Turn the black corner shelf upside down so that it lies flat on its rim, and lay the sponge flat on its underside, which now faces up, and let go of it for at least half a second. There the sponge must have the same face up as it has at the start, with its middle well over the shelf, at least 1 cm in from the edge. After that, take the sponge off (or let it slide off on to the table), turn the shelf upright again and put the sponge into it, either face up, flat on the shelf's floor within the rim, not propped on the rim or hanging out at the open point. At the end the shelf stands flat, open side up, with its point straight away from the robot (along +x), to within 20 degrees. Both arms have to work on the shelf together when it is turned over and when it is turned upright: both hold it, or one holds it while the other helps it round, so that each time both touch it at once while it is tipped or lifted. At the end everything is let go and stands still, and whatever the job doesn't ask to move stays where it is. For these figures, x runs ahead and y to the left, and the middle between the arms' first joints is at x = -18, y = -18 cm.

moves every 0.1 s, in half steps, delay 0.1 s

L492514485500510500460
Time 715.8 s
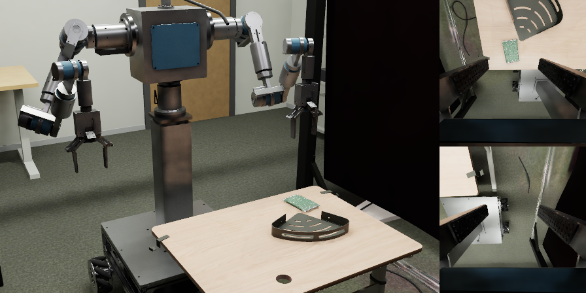C520 R391670646500600496411499454093e349637677 L584662712499600497413498451093e563629760

L480530469500522500460
L471544453500534500460
L462556439498544499469
L457566432498548499486
L455570428500552500500
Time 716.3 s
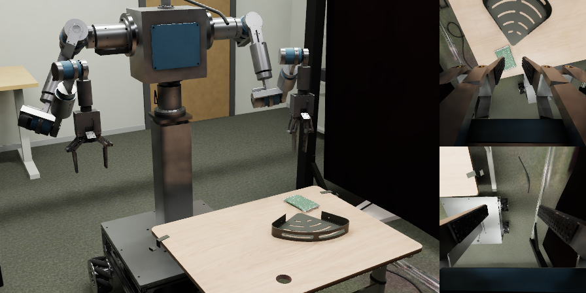C520 R391670646500600496411499454093e349637677 L578672700499600496403498478034e563630760

L454572425500552500500
L454572425498552499500
L455574428498552499500
L454576425498552499500
L455572431498548499500
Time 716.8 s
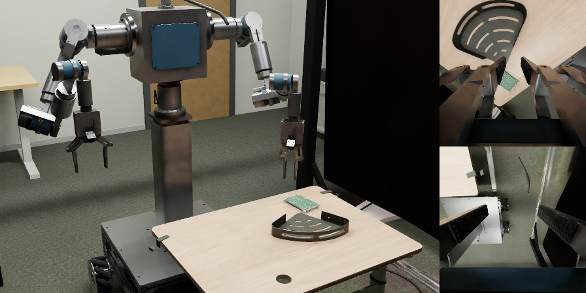C520 R391670646500600496411499454093e349637677 L567692680498600496404499528031e563627756

L458570434500544500500
L468562446500536500500
L473556458498528499500
L483546477500516500500
L489538492500506500500
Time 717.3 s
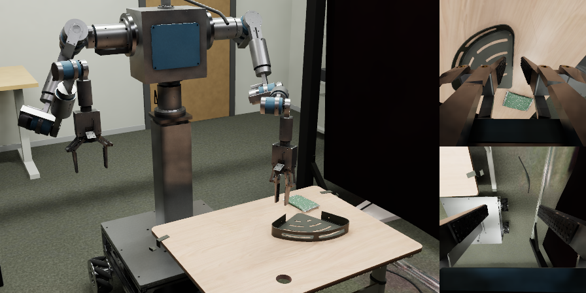C520 R391670646500600496411499454093e349637677 L558709666498600496419500558031e560621747

L492522498
L495508502e509496500
L497502501e510496498
L496502500
L496502500
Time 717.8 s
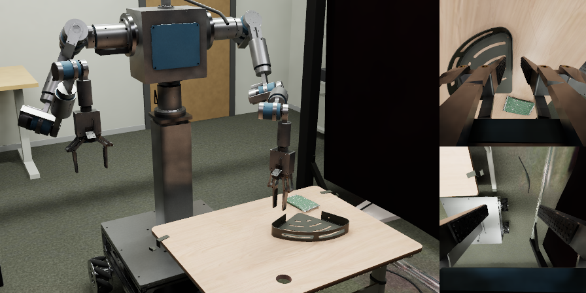C520 R391670646500600496411499454093e349637677 L557712665497600496420500560031e560620746

L497502501
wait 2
L500522500
L502544501
L500556500
L501562498
